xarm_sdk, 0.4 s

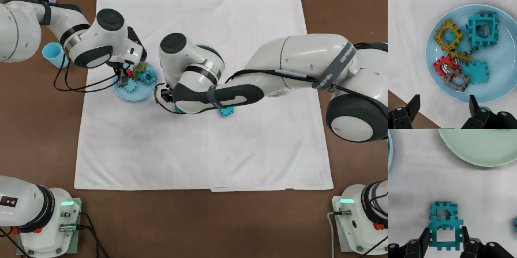R 373 78 72, 1 -2 -100, 7 -100 2, 50. L 500 330 93, 15 22 -96, -84 -49 -25, 75. Camera -86 26 1031, 34 1 -94, -1 -100 -2
right.set_servo_cartesian([372.8, 78.3, 72.4, 179.0, -0.7, 3.9])
right.set_gripper_position(480)
left.set_servo_cartesian([500.2, 330.0, 93.0, -165.7, 6.5, -58.3])
left.set_gripper_position(714)

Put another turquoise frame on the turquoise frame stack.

right.set_servo_cartesian([372.1, 82.9, 76.5, 179.7, 0.1, 1.4])
right.set_gripper_position(284)
left.set_servo_cartesian([500.4, 330.1, 93.2, -165.7, 6.5, -58.3])
left.set_gripper_position(721)
